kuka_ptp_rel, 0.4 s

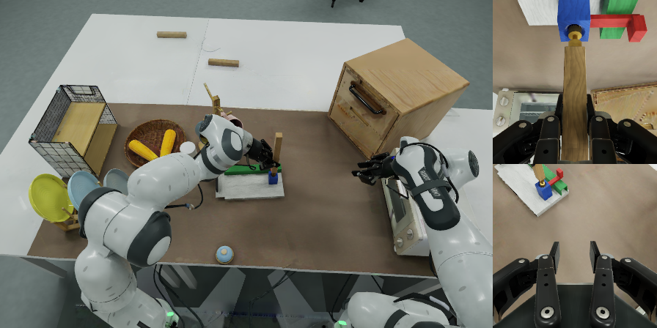R joints -11 -32 -1 -147 47 125 -87, 454 -334 250, 41 54 -74, 80 -60 0, 40. L joints -29 11 -4 -113 -60 138 -85, 536 -59 156, 5 -72 -70, 100 8 -1, 23. Camera -119 21 1126, 55 3 -83, 5 -100 -1

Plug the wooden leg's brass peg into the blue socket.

R: PTP_REL {A1 0.00, A2 0.00, A3 0.00, A4 0.00, A5 0.00, A6 0.00, A7 0.06}
R: GRIP(40.1)
L: PTP_REL {A1 0.10, A2 1.06, A3 -0.35, A4 -0.58, A5 -1.42, A6 1.06, A7 1.93}
L: GRIP(0.0)
